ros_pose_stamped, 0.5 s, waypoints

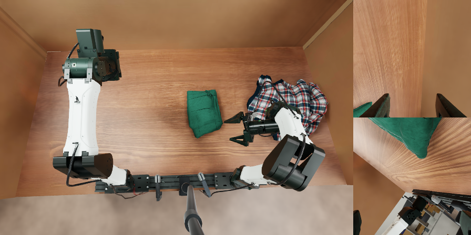R 211 -212 141, 6 82 -56, -74 -34 -58, 86. L 438 244 318, 62 -3 -78, 78 0 63, 41. Camera 23 19 894, 32 0 -95, -2 -100 -1
right_pose: {position: {x: 0.2108, y: -0.2125, z: 0.1406}, orientation: {x: -0.803, y: 0.370, z: 0.166, w: 0.437}}
right_gripper: {position: 0.0857}
left_pose: {position: {x: 0.4381, y: 0.2443, z: 0.3178}, orientation: {x: 0.671, y: 0.663, z: 0.223, w: 0.246}}
left_gripper: {position: 0.0405}

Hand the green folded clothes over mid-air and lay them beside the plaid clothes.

right_pose: {position: {x: 0.2147, y: -0.2121, z: 0.1529}, orientation: {x: -0.796, y: 0.370, z: 0.153, w: 0.453}}
right_gripper: {position: 0.0858}
left_pose: {position: {x: 0.4382, y: 0.2444, z: 0.3178}, orientation: {x: 0.671, y: 0.663, z: 0.223, w: 0.246}}
left_gripper: {position: 0.0410}
